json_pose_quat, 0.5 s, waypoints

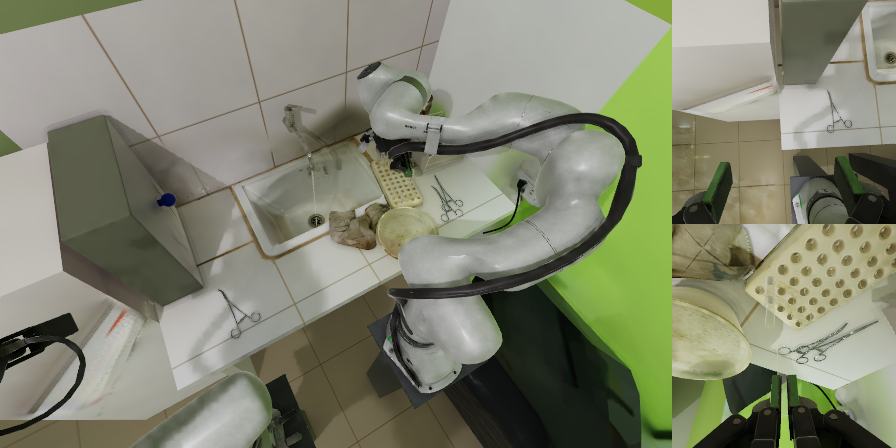R 393 -478 162, -39 -27 -88, 60 -80 -2, 9. L 203 360 487, 50 0 -86, 0 -100 0, 91. Camera -81 39 961, 45 -25 -86, -48 -88 0
{"right": {"position": [0.393, -0.478, 0.162], "rotation": [0.069, 0.919, 0.309, -0.234], "gripper": 0.009}, "left": {"position": [0.203, 0.360, 0.487], "rotation": [0.000, 0.965, -0.002, 0.261], "gripper": 0.091}}

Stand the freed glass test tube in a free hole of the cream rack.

{"right": {"position": [0.412, -0.535, 0.136], "rotation": [0.102, 0.897, 0.328, -0.280], "gripper": 0.000}}
